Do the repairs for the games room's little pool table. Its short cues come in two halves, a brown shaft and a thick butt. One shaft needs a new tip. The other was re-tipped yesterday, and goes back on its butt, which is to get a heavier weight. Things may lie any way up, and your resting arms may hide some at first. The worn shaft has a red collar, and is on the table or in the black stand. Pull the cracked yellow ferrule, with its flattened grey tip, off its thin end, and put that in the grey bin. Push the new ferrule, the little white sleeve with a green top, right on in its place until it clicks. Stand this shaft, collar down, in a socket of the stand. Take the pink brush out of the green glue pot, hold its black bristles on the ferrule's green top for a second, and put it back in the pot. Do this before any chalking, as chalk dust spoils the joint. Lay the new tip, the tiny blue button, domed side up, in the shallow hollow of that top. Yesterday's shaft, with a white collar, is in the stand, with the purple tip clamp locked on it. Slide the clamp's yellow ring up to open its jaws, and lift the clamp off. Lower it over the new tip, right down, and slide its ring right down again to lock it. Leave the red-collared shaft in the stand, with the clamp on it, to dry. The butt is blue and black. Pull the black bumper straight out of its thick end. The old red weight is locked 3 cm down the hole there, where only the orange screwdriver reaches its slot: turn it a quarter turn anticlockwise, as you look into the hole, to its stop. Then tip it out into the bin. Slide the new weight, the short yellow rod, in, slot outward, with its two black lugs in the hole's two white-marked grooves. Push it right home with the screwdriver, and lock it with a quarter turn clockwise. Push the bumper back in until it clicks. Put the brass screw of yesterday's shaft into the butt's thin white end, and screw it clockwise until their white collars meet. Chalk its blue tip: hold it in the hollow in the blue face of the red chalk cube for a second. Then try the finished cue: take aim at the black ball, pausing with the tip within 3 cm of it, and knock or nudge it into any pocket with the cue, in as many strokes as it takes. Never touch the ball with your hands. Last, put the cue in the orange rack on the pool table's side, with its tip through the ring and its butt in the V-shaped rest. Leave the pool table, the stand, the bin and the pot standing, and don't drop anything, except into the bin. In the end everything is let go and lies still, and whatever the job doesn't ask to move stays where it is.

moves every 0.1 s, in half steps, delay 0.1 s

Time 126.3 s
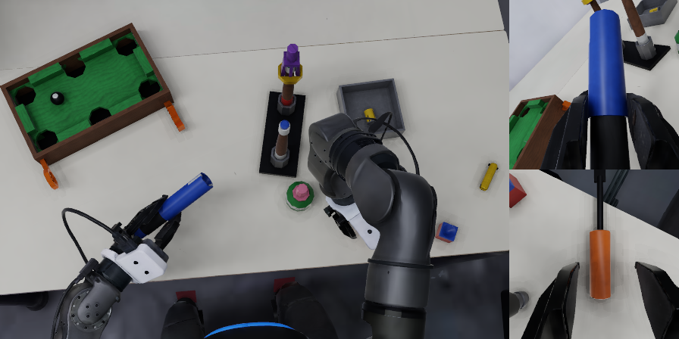C575 R547729290541586468419518444039e540659286 L471706295557519580564551442028e435698213

R506496504
R504496504
hold
hold
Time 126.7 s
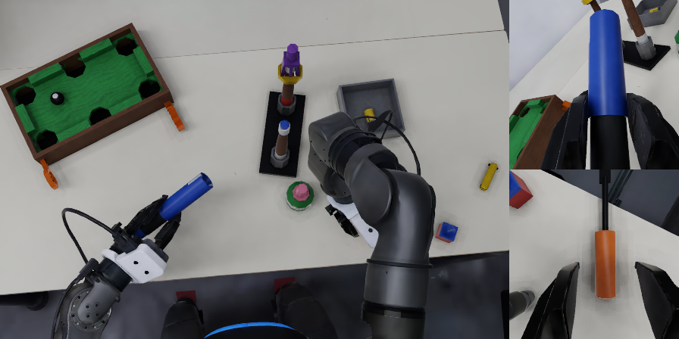C575 R548729290542585469419519444039e540659286 L471706295557519580564551442028e435698213

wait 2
R504510496
R509520493
R513530491502500498500
R517532489
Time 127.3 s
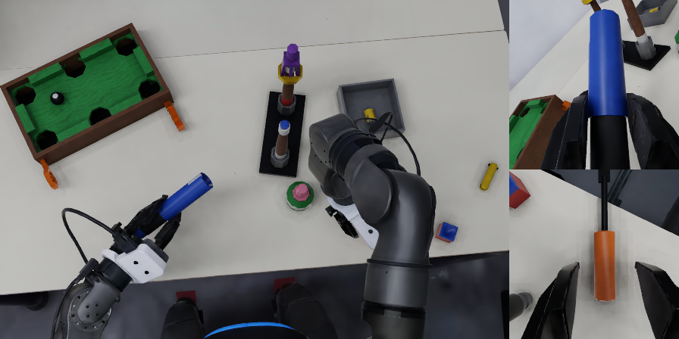C575 R548731290542585469419520444039e540660287 L471706295557519580564551442028e435698213

R517532489
R517530487
R513520493500500498460
R506510497500500500460e514512499
